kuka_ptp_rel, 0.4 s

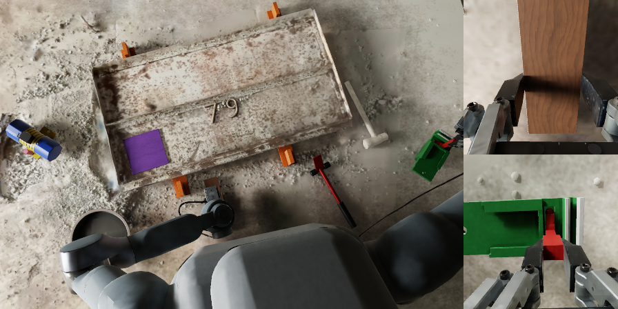R joints 1 20 -119 38 71 19 -44, 217 -749 123, 7 7 -100, 68 -73 0, 18. L joints 44 -54 59 -100 -108 5 -66, 142 82 18, 0 0 -100, 7 -100 0, 50. Camera 140 43 1331, 16 -3 -99, -21 -98 0

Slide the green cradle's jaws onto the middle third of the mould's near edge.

R: PTP_REL {A1 -13.81, A2 1.90, A3 6.15, A4 -10.61, A5 12.29, A6 10.25, A7 -6.91}
R: GRIP(0.0)
L: GRIP(8.7)
